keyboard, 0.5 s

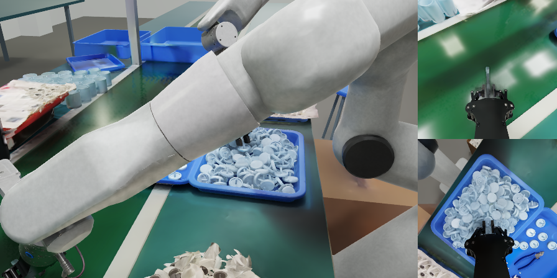R 85 418 820, 25 93 -28, -86 7 -51, 16. L -291 469 432, -45 81 38, 64 0 77, 21. Camera 490, 0 45 89, 100 0 0

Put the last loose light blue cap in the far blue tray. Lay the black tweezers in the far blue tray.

R> d1 f7 s2 x16 L> a1 f5 w1 x21
